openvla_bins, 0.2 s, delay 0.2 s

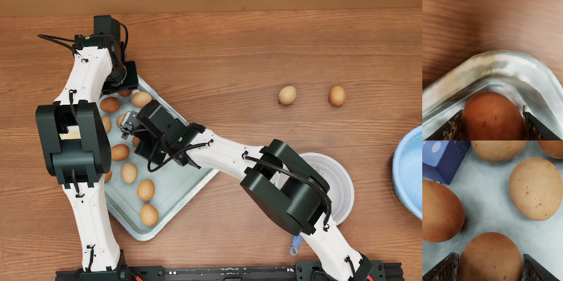R -177 5 925, -61 3 79, 36 -88 31, 44. L -239 -147 981, -2 17 99, 98 -17 5, 44. Camera 898, -1 -34 -94

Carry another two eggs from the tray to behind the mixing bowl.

125 119 114 132 124 130 108 129 112 109 138 128 130 108
